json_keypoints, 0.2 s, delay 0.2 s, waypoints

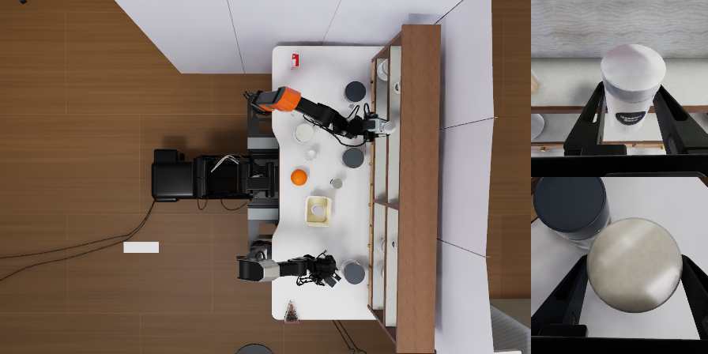R 295 -395 140, 55 -45 -71, -64 -77 0, 76. L 455 197 358, 96 1 -27, 1 -100 1, 42. Camera 10 55 2001, 1 -3 -100, 100 2 1
{"right": {"points": [229.1, -341.1, 225.1, 325.3, -358.5, 140.6, 264.0, -432.2, 140.4]}, "left": {"points": [339.6, 195.8, 389.5, 455.7, 165.9, 357.9, 455.0, 227.8, 357.4]}}

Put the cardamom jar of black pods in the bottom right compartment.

{"right": {"points": [265.6, -374.5, 219.6, 345.7, -425.5, 135.0, 273.8, -469.4, 135.3]}, "left": {"points": [370.9, 198.7, 380.1, 486.4, 174.9, 347.4, 486.4, 222.5, 347.2]}}
